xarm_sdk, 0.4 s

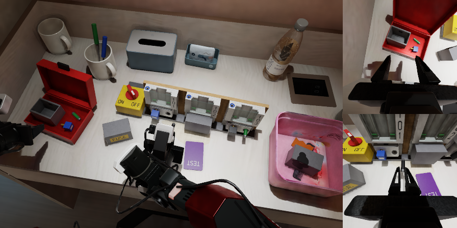R 348 60 47, 91 -4 -41, -4 -100 0, 9. L 273 423 95, 70 6 -71, 15 -99 7, 58. Camera 46 -7 692, 49 10 -86, 21 -98 0
right.set_servo_cartesian([347.9, 60.3, 47.1, 179.5, -66.0, -2.0])
right.set_gripper_position(80)
left.set_servo_cartesian([273.4, 423.5, 95.0, 174.3, -44.1, 12.6])
left.set_gripper_position(488)

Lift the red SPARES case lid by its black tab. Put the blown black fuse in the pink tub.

right.set_servo_cartesian([300.2, -28.8, 110.2, 181.2, -59.2, -5.8])
right.set_gripper_position(0)
left.set_servo_cartesian([296.4, 395.0, 75.1, 172.0, -34.1, 46.1])
left.set_gripper_position(403)
